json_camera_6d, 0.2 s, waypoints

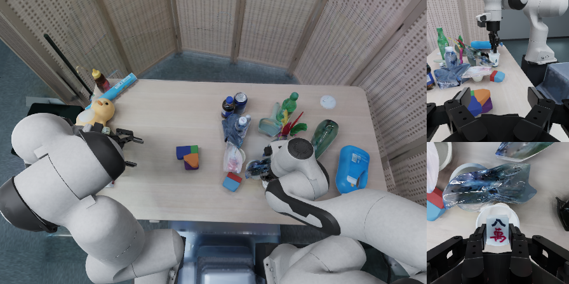R 232 141 1012, -2 38 93, 99 -14 8, 30. L -273 40 940, 94 27 20, -18 91 -37, 80. Camera 1104, 1 -37 -93
{"right": {"position": [0.232, 0.141, 1.012], "rotation": [-0.159, -0.916, 0.369, 0.987, -0.141, 0.075], "gripper": 0.030}, "left": {"position": [-0.273, 0.040, 0.940], "rotation": [0.280, -0.313, -0.907, -0.180, 0.911, -0.370], "gripper": 0.080}}

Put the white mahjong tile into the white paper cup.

{"right": {"position": [0.233, 0.143, 1.021], "rotation": [-0.151, -0.917, 0.370, 0.988, -0.133, 0.073], "gripper": 0.000}, "left": {"position": [-0.273, 0.041, 0.939], "rotation": [0.284, -0.309, -0.908, -0.173, 0.915, -0.366], "gripper": 0.080}}
